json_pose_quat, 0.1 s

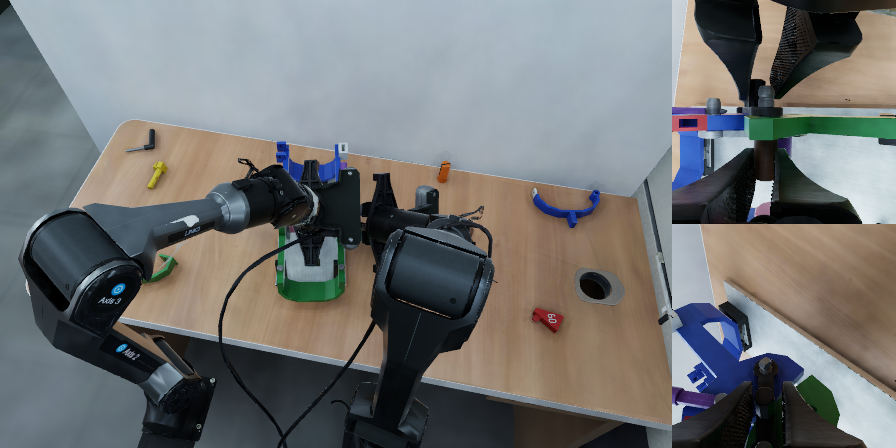R 338 -58 81, 49 62 -61, -69 -15 -70, 20. L 308 -5 103, 49 -15 -86, -87 -20 -46, 14. Camera -178 -117 807, 56 11 -82, 20 -98 1
{"right": {"position": [0.338, -0.058, 0.081], "rotation": [0.437, -0.758, 0.482, -0.043], "gripper": 0.020}, "left": {"position": [0.308, -0.005, 0.103], "rotation": [0.106, -0.735, 0.625, -0.241], "gripper": 0.014}}

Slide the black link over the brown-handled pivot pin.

{"right": {"position": [0.339, -0.060, 0.083], "rotation": [0.437, -0.757, 0.483, -0.046]}, "left": {"rotation": [0.105, -0.735, 0.625, -0.241], "gripper": 0.000}}
